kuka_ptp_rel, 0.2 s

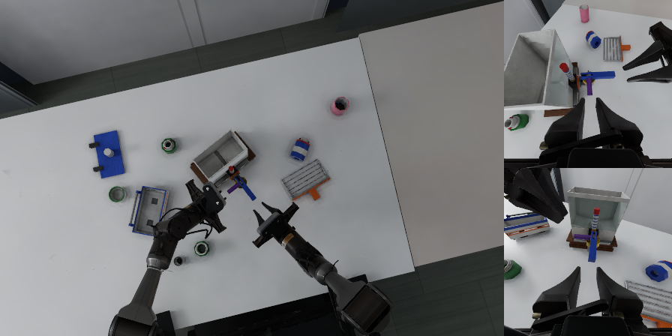R joints 38 90 -22 7 -34 -7, 314 -104 99, 76 42 -50, 52 -85 6, 28. L joints -30 104 -73 -45 33 71, 374 4 142, 31 -59 -75, -92 -37 -10, 22. Camera 237 -64 1499, 15 -3 -99, -22 -98 0

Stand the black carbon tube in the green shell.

R: PTP_REL {A1 -1.31, A2 0.05, A3 0.73, A4 -6.59, A5 -0.84, A6 -2.82}
R: GRIP(31.6)
L: PTP_REL {A1 -0.89, A2 -2.94, A3 0.80, A4 9.07, A5 2.70, A6 -2.28}
L: GRIP(20.5)
